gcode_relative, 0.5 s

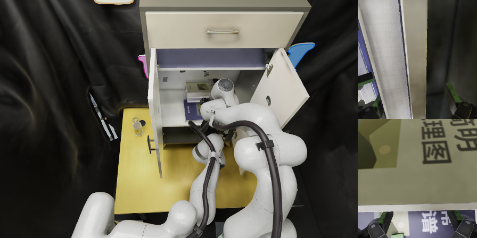R 708 -203 390, 37 3 -93, 7 -100 0, 91. L 645 -163 318, 97 16 -16, -16 -2 -99, 91. Camera -88 11 1443, 54 -1 -84, 2 -100 3

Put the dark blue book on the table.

T1 G91 G1 X0.0 Y0.0 Z0.0 A0.0 B0.0 C0.2 S90.8
T2 G91 G1 X-5.1 Y-0.4 Z-12.0 A0.5 B-1.3 C0.6 S90.8
